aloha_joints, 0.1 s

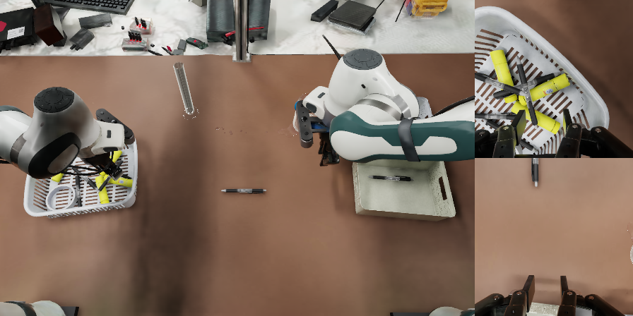R joints 1 12 34 -126 -7 133 -52, 440 -222 156, -4 -1 -100, 100 1 -4, 33. L joints -27 -3 6 -151 11 149 7, 408 388 119, 5 7 -100, -59 -80 -8, 48. Camera 8 -1 937, 48 2 -88, 2 -100 -2
[-0.477, -0.053, 0.110, -2.638, 0.192, 2.601, 0.122, 0.54, 0.013, 0.203, 0.585, -2.205, -0.129, 2.327, -0.912, 0.38]

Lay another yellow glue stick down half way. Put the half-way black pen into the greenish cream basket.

[-0.403, -0.091, 0.165, -2.681, 0.242, 2.607, 0.067, 0.55, 0.113, 0.288, 0.597, -2.126, -0.206, 2.323, -0.756, 0.37]
